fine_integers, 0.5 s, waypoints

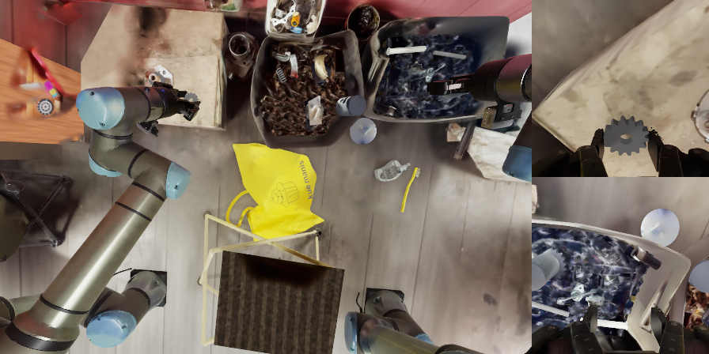R 770 -393 278, 24 6 -97, -26 97 0, 58. L 719 280 151, 31 -22 -93, 58 82 0, 48. Camera 563 20 862, -10 1 -100, 7 -100 -2
77026,-39295,27757,-3789,28641,475,5775,71881,28028,15130,8356,26413,-1677,4764

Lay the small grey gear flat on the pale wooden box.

77018,-39279,27773,-3802,28649,480,5838,71829,28002,13864,8364,26455,-1669,1278
